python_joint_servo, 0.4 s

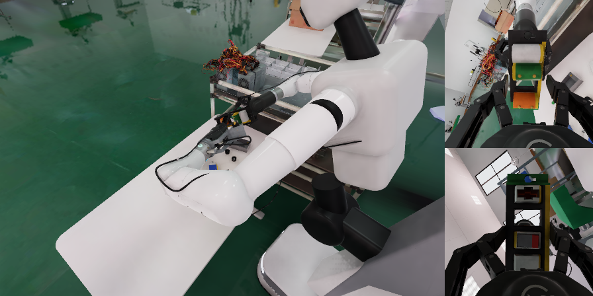R joints 67 -65 -49 39 -35 -81 99, 384 103 392, 5 100 0, -55 3 -83, 64. L joints -50 18 46 -66 16 77 82, 356 147 411, 33 -92 -22, -55 0 -84, 60. Camera -136 689 997, 50 -49 -71, -69 -72 0
right.servo_j([1.162, -1.136, -0.861, 0.673, -0.614, -1.420, 1.727])
right.gripper.move(0.064)
left.servo_j([-0.866, 0.310, 0.810, -1.155, 0.280, 1.347, 1.429])
left.gripper.move(0.060)

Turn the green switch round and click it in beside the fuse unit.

right.gripper.move(0.048)
left.servo_j([-0.859, 0.328, 0.814, -1.220, 0.285, 1.268, 1.419])
